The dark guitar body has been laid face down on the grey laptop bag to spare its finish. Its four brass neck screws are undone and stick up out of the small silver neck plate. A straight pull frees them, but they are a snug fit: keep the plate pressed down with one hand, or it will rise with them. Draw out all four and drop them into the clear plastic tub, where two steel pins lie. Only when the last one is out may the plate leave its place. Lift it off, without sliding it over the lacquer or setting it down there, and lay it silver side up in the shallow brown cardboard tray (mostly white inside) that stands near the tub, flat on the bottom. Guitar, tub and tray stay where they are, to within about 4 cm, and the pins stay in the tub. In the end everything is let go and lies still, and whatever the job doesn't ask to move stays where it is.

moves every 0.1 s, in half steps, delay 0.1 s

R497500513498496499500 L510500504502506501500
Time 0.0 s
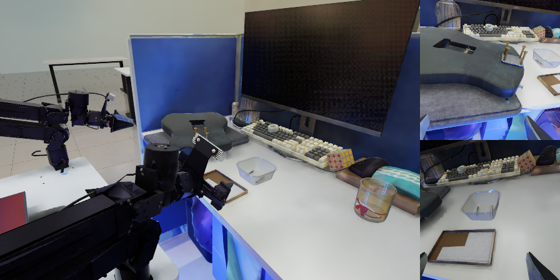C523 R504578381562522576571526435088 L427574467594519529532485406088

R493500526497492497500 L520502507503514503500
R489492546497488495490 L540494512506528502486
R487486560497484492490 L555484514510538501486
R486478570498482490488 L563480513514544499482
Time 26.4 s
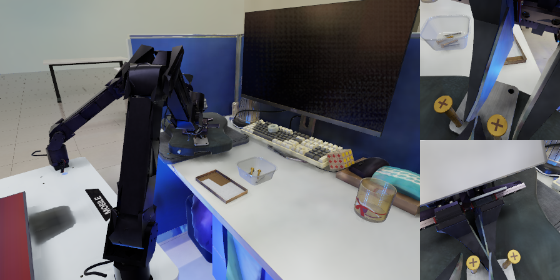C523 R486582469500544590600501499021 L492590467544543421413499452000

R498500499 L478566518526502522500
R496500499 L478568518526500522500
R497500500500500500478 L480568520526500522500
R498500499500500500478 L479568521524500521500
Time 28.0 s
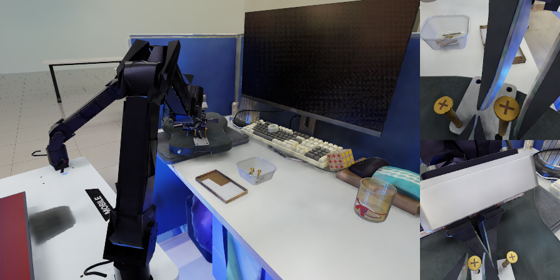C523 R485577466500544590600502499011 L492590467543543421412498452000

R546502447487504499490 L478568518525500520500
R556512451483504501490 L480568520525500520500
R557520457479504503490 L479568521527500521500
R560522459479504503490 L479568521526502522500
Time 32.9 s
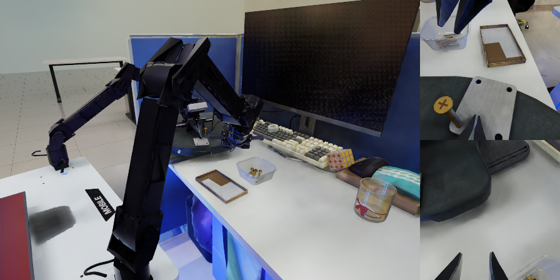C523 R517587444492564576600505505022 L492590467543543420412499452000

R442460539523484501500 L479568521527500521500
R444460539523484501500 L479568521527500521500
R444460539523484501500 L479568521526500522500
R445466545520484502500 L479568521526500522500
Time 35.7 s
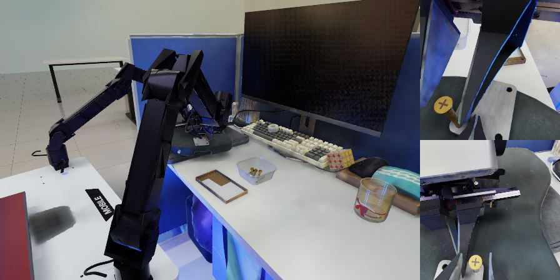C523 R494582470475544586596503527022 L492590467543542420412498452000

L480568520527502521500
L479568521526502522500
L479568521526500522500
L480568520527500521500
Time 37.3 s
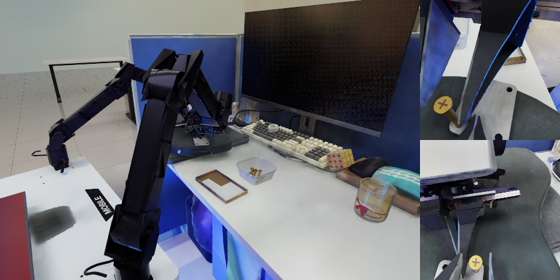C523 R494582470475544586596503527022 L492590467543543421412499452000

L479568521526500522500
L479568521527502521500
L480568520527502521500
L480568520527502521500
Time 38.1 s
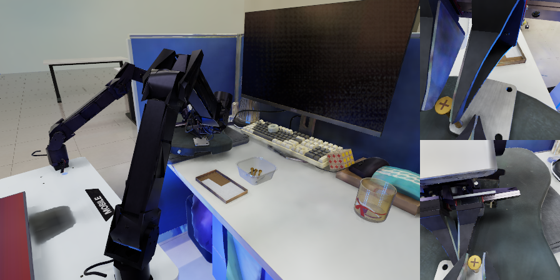C523 R494582470475544586596503527011 L492590467543543421412499452000

R500482500500500500490 L476574521527502524500
R500472500500500500490 L476574521527502524500
R500462500 L476576521527502524500
R498460499 L476576521527500524500
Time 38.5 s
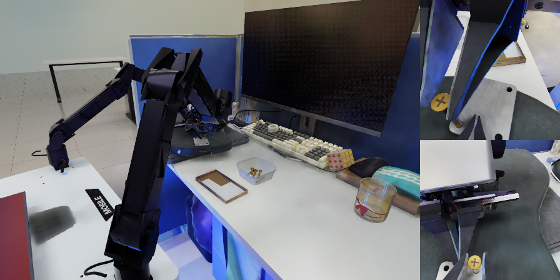C523 R494579470475544586597503526011 L492590467543543421412499452000

R497472497 L476574521527500524500
R503484476 L476574521527502524500
R509490457497500500490 L476576521527502524500
R521498446492504501490 L476576521527502524500
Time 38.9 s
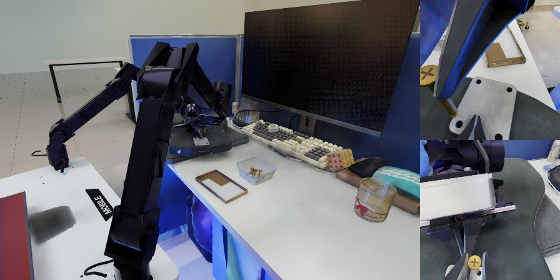C523 R494574468475544587597502526011 L492590467543542420412499452000

R537508442487508499490 L476574521527502524500
R549518447482512500490 L476574521527500524500
R555524453479516500490 L476576521527500524500
R557526454477518499490 L476574521528502522500
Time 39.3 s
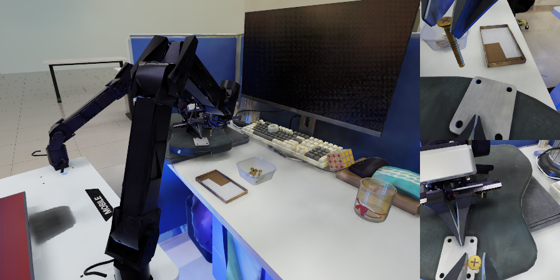C523 R501575459481550584598504519011 L492590467543542420412499452000

R558522455477518499490 L476574521529502525500
R560520457477518499490 L476574521529500525500
R558522455477518499490 L476576521527500524500
R557524454477518499490 L477574523527502524500
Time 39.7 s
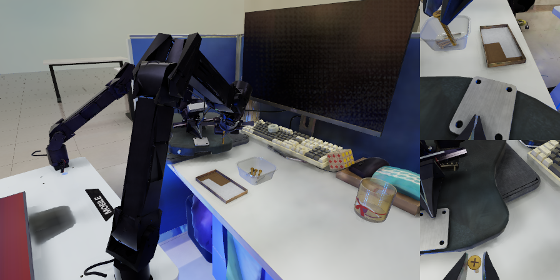C523 R512579451492561578600506506011 L492590467543542421412499452000

R557524454477518499490 L476576521527502524500
R559524454476518500490 L476576521527502524500
R558530455476518500490 L476574521528500522500
R554540454477516501490 L476574521528500522500
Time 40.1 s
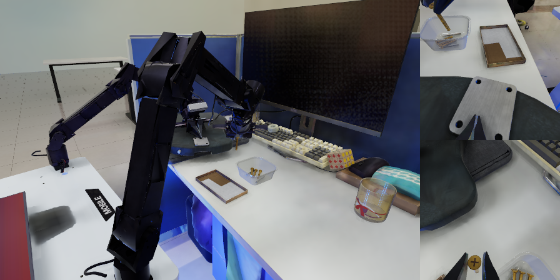C523 R524581443502571570600504493011 L492590467543542420412499452000

R549544453480512501490 L476574521529502525500
R529530470486506501490 L476576521529502525500
R524530476490504499490 L476576521529502525500
R524532479493504499490 L477574523527500524500
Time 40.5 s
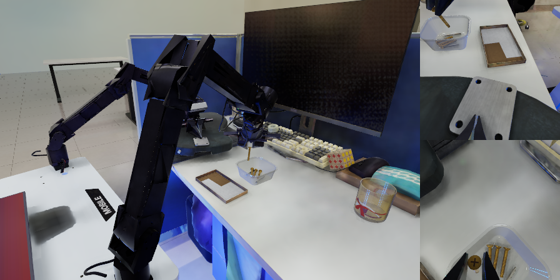C523 R533587436508578563599503484011 L492590467543542420412499452000

R523536477494502500490 L476576521527500524500
R519528482 L476576521527502524500
R512524486 L477574523529502525500
R508524491 L476576521529502525500
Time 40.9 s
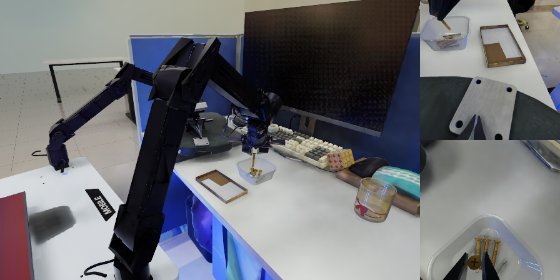C523 R536591433509579561598502483011 L492590467543542420412499452000

R506524490 L476576521528502522500
R505522491 L477576523528500522500
R501518493497498503490 L477574523528500522500
R501520493 L477574523530502524500
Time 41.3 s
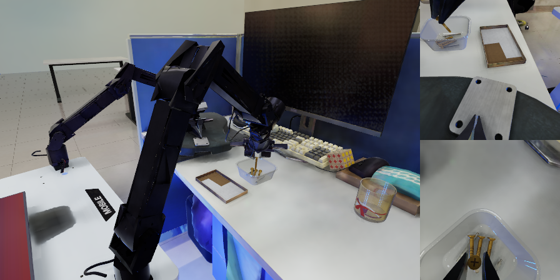C523 R538594432510579560598501482011 L492590467543542420412499452000

R502520491 L477574523529502525500
R502518491 L476576521529502525500
R500512494 L476576521528500522500
R497508497 L477576523528500522500
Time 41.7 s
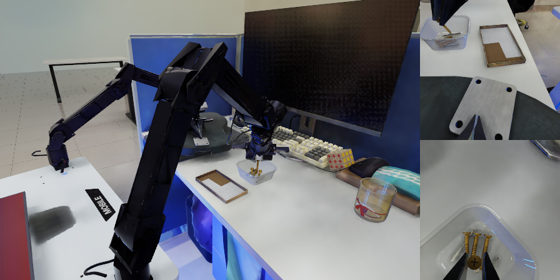C523 R539596431510580559598501482011 L492590467543542420412499452000

R496508499 L477574523527502524500
R496508499 L476574521527502524500
R496506499 L476576521527502524500
R496506499 L476576521528502522500
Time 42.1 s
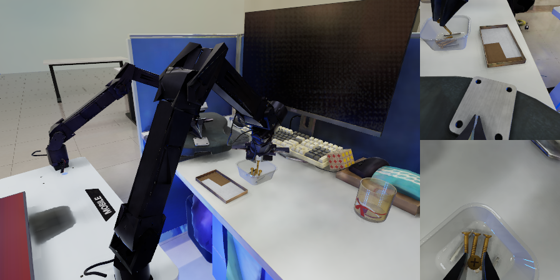C523 R539596431510580560598501482011 L492590467543542420412499452000

R496506499 L476574521528500522500
R497504497 L476574521528500522500
L477576523529502525500
L477574523527502527500
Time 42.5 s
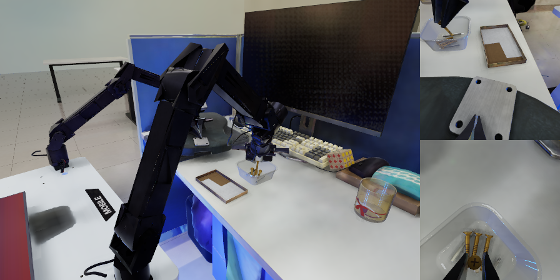C523 R539597431509580560599502483011 L492590467544542420412499452000

L476576521529502525500
L476576521528502522500
L477576523528500522500
L477574523528500522500
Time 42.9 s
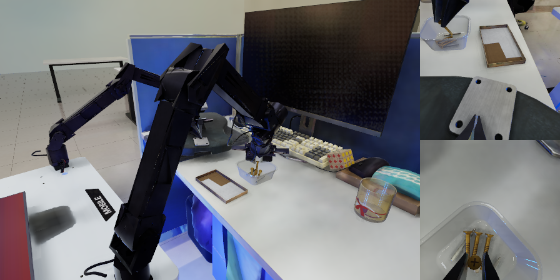C523 R538597431508580560599502483011 L492590467543542420412498452000

L476574521530502524500
L476576521529502525500
L477576523529502525500
L477576523527500524500
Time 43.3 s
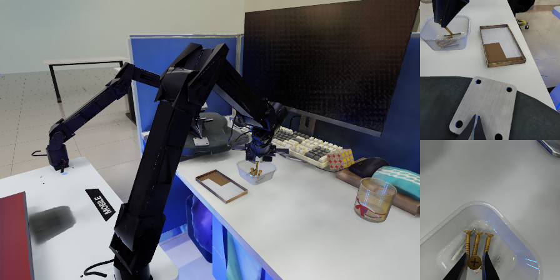C523 R538597431508580559599503483011 L492590467543542420412499452000

L476574521528500522500
L476574521528502522500
L477576523529502525500
L477576523529502525500
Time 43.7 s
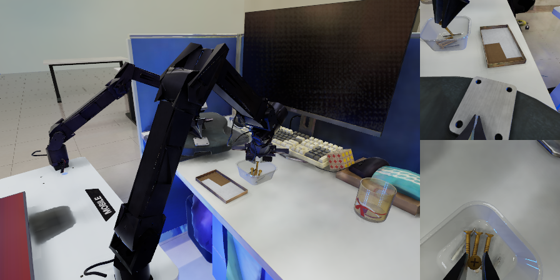C523 R538597431508580560599503483011 L492590467543542420412499452000

L476576521528502522500
L477576523528502522500
L477574523528500522500
L476574521530500524500
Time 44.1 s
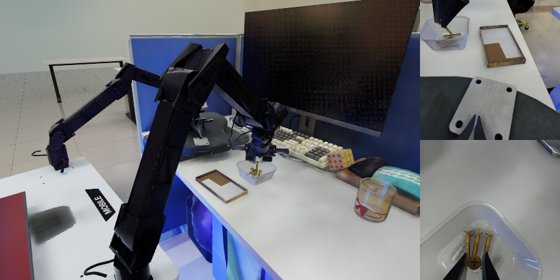C523 R538597431508580560599503483011 L492590467543542420412499452000

L477574523530502524500
L476576524529502525500
L476576524527500524500
L476574521528502522500
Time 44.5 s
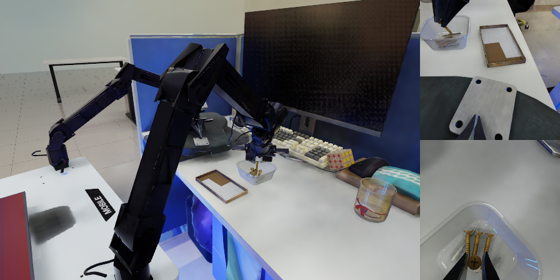C523 R538597431508580560599503483011 L492590467543542420412498452000

L476574521528502522500
L476576521529502525500
L476576521529500525500
R500500500500500500520 L480562520527500521500
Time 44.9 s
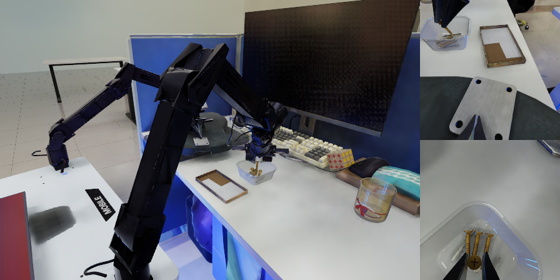C523 R538597431508580560599503483011 L492590467543542420412499452000

R500498500500500500520 L484550518525502520500
R498488496500500500515 L489524512521502516500
R498478490 L496498507513500509500
R499458477 L499486502511488509514
